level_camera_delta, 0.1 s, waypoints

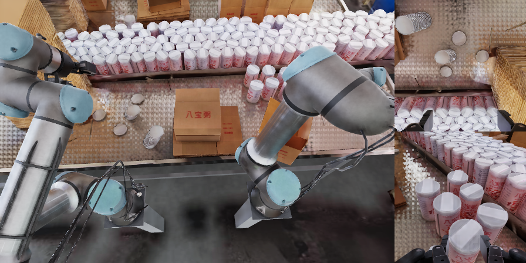R 468 874 713, -60 66 46, 57 -5 82, 48. L -413 597 542, -4 87 49, -100 -1 -5, 88. Camera 1020, -2 88 47, 100 2 0

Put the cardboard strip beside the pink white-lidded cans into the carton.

R440494533504465482501 L500500500500500500501
